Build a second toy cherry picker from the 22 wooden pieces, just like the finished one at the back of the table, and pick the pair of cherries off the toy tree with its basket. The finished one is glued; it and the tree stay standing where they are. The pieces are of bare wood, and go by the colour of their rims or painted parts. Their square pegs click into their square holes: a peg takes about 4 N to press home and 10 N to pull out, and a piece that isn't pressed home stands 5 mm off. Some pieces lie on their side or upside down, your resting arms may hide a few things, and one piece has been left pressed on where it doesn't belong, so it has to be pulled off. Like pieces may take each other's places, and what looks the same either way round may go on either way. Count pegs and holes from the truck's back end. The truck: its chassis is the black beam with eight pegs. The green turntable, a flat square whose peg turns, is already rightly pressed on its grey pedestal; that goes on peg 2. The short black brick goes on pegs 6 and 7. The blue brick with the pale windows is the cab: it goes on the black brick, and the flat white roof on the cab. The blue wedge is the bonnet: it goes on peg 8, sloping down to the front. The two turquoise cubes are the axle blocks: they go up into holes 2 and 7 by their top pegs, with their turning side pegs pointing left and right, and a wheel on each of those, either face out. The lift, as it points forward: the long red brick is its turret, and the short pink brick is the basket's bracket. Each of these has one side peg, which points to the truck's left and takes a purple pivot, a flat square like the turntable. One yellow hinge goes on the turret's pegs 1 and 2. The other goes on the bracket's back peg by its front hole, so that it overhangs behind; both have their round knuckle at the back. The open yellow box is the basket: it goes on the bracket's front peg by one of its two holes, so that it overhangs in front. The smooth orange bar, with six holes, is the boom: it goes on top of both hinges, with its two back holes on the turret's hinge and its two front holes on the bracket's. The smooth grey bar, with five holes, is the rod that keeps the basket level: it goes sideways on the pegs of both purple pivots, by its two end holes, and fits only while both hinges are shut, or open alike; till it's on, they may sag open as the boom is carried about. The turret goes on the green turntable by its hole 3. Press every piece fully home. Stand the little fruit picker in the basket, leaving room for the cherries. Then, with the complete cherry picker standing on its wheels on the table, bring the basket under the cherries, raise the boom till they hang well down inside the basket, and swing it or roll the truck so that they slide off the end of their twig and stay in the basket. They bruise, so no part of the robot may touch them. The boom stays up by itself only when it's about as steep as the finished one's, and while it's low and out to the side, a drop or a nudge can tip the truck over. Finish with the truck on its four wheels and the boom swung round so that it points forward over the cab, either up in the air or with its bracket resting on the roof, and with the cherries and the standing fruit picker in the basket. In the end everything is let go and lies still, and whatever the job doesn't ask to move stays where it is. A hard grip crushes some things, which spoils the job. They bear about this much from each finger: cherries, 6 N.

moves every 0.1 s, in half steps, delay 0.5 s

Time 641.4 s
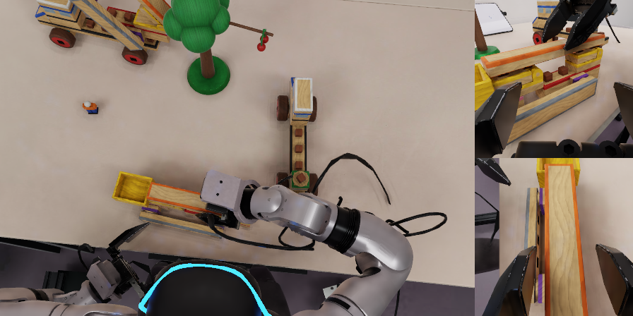C575 R482706288425564515521502598048e556677262 L467708271577500563563501423079e412676242

R531508493506492501500
R524506496506492501500
R522506496504494502500
R518506496
R516504496502496502500
